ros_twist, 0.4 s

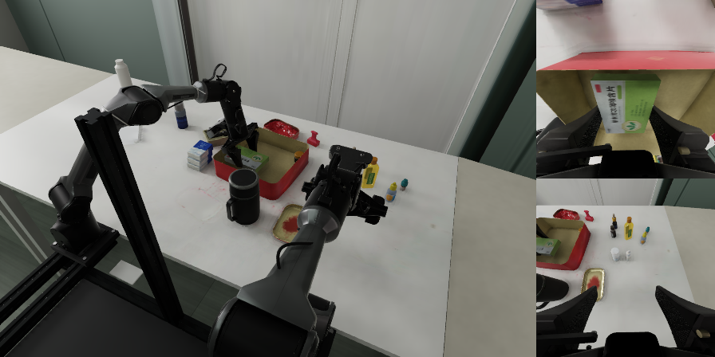R 228 -296 195, 64 0 -76, 0 -100 0, 97. L 433 64 51, -3 -25 -97, 99 -11 0, 73. Camera -285 -358 703, 67 32 -67, 43 -90 0

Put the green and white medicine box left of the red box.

right_twist: {linear: {x: 0.000, y: 0.000, z: 0.000}, angular: {x: 0.00, y: 0.00, z: 0.00}}
right_gripper: {position: 0.096}
left_twist: {linear: {x: 0.001, y: -0.002, z: 0.002}, angular: {x: 0.00, y: 0.00, z: 0.00}}
left_gripper: {position: 0.068}
